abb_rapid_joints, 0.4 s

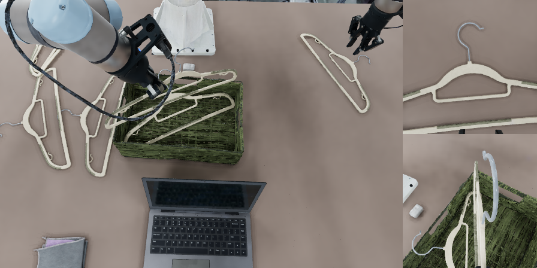R joints 47 -48 98 -86 143 -50, 467 -67 276, -21 40 -89, 90 44 -1, 6. L joints -26 -48 -120 -145 -105 -180, 198 616 125, 3 1 -100, 95 31 3, 37. Camera 855 -11 824, -42 7 -91, 5 100 5
T_ROB_R: MoveAbsJ [47.3,-48.3,98.1,-85.9,143.4,-49.7], vmax, fine, tool0;
T_ROB_R: g_MoveTo 5.6;
T_ROB_L: MoveAbsJ [-25.5,-47.7,-120.2,-145.3,-104.9,-179.6], vmax, fine, tool0;
T_ROB_L: g_MoveTo 36.9;

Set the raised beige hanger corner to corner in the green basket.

T_ROB_R: MoveAbsJ [47.2,-48.3,98.0,-86.0,143.4,-49.7], vmax, fine, tool0;
T_ROB_R: g_MoveTo 0.2;
T_ROB_L: MoveAbsJ [-27.8,-47.8,-116.8,-148.5,-108.5,-181.6], vmax, fine, tool0;
T_ROB_L: g_MoveTo 36.3;
